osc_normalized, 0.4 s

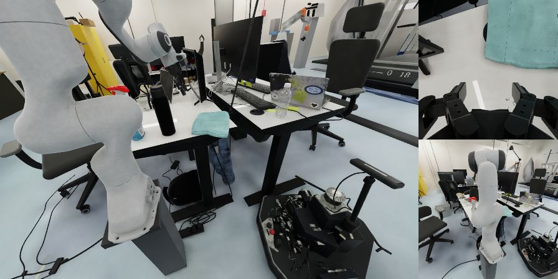R 473 -313 168, -5 -27 -96, -95 31 -3, 66. Camera -409 -209 413, 79 -20 -57, -30 -95 -8

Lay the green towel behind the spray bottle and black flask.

[-0.089, -0.272, -0.085, 0.160, -0.030, -0.008, -0.55]
